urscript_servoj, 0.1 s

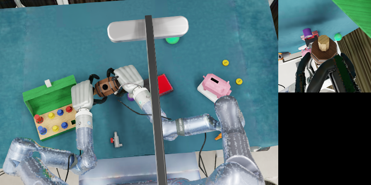R joints 63 -111 28 -84 -36 61 -45, 436 84 116, 3 69 -72, 91 29 31, 62, tips -13 86 130, -24 136 147, -25 78 85, -39 80 71, -56 81 63. L joints -42 -105 -11 -97 43 92 27, 426 128 114, 40 -81 -42, 90 28 32, 70, tips 37 81 133, 53 142 142, 40 78 77, 54 79 64, 69 81 54. Camera -60 29 1331, 35 -3 -94, -9 -100 0
servoj([1.0927, -1.9423, 0.4938, -1.4599, -0.6344, 1.0565, -0.7860]) # right
rq_move(102) # right
set_thumb([-0.013, 0.086, 0.130]) # right
set_index([-0.024, 0.136, 0.147]) # right
set_middle([-0.025, 0.078, 0.085]) # right
set_ring([-0.039, 0.080, 0.071]) # right
set_little([-0.056, 0.081, 0.063]) # right
servoj([-0.7370, -1.8282, -0.1937, -1.7000, 0.7555, 1.6068, 0.4699]) # left
rq_move(83) # left
set_thumb([0.037, 0.081, 0.133]) # left
set_index([0.053, 0.142, 0.142]) # left
set_middle([0.040, 0.078, 0.077]) # left
set_ring([0.054, 0.079, 0.064]) # left
set_little([0.069, 0.081, 0.054]) # left

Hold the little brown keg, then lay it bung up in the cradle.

rq_move(215) # right
servoj([-0.7266, -1.8115, -0.1861, -1.7219, 0.7563, 1.6075, 0.4693]) # left
rq_move(58) # left
set_index([0.053, 0.143, 0.142]) # left
